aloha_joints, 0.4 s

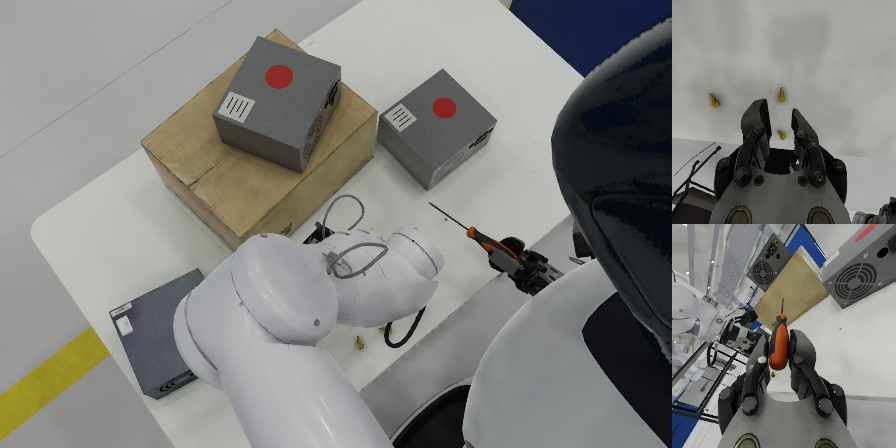R joints -130 -89 91 -93 -63 -45 -36, 223 -177 117, 97 24 8, 22 -64 -74, 24. L joints -12 -98 52 -92 -108 35 22, 326 20 49, 22 2 -97, 12 -99 0, 27. Camera 145 224 1082, 27 -23 -93, -66 -76 0
[-0.215, -1.704, 0.913, -1.612, -1.886, 0.615, 0.388, 0.25, -2.277, -1.556, 1.594, -1.620, -1.102, -0.777, -0.623, 0.22]

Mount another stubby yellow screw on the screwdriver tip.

[-0.204, -1.697, 0.907, -1.607, -1.882, 0.620, 0.389, 0.26, -2.283, -1.517, 1.561, -1.614, -1.084, -0.745, -0.654, 0.00]
